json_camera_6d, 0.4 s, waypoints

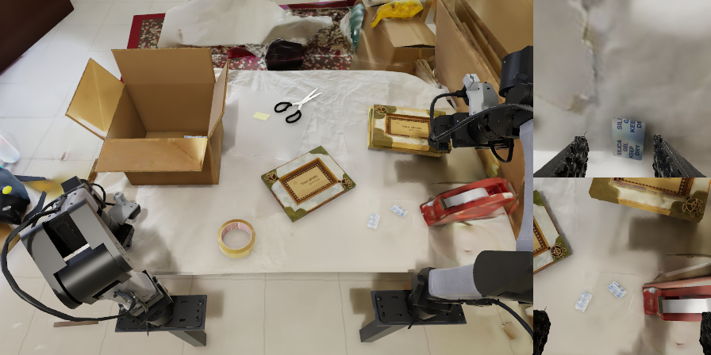R 396 -80 688, -2 11 99, 100 -3 3, 94. L -390 179 873, -1 52 86, 96 26 -14, 40. Camera 844, -1 -55 -84
{"right": {"position": [0.396, -0.080, 0.688], "rotation": [-0.031, -0.994, 0.106, 0.999, -0.028, 0.026], "gripper": 0.094}, "left": {"position": [-0.390, 0.179, 0.873], "rotation": [0.289, -0.817, 0.499, 0.957, 0.255, -0.138], "gripper": 0.040}}

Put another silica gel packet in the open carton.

{"right": {"position": [0.396, -0.080, 0.688], "rotation": [-0.031, -0.994, 0.105, 0.999, -0.029, 0.026], "gripper": 0.094}, "left": {"position": [-0.387, 0.186, 0.878], "rotation": [0.290, -0.803, 0.520, 0.957, 0.240, -0.161], "gripper": 0.040}}
